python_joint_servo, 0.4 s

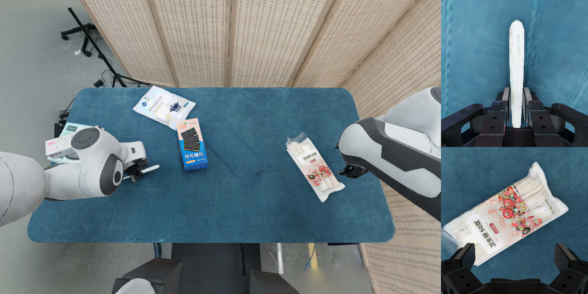R joints -21 7 6 -129 -1 136 32, 517 -382 173, 0 0 -100, -100 2 0, 85. L joints 17 17 -3 -146 3 164 29, 435 356 21, 0 0 -100, -88 -47 0, 13. Camera 276 -4 766, 38 4 -92, 11 -99 0
right.servo_j([-0.362, 0.121, 0.111, -2.251, -0.014, 2.368, 0.565])
right.gripper.move(0.085)
left.servo_j([0.304, 0.300, -0.051, -2.555, 0.056, 2.857, 0.501])
left.gripper.move(0.013)

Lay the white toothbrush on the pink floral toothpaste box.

left.servo_j([0.360, 0.077, -0.053, -2.504, 0.009, 2.584, 0.599])
left.gripper.move(0.000)
